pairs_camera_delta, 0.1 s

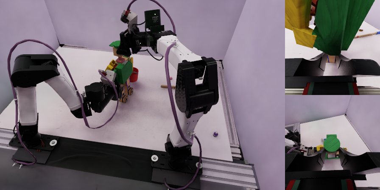R -92 -204 801, -85 -12 51, 46 -65 61, 47. L -118 -41 920, 39 -64 67, 92 27 -28, 32. Camera 727, 0 -70 -71

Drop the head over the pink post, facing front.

R: position x=-1 y=+5 z=+7 rotation rx=+0.1 ry=-0.1 rz=+0.1 grip=-14 | L: position x=+3 y=+3 z=+5 rotation rx=-0.4 ry=-0.3 rz=+0.6 grip=-12
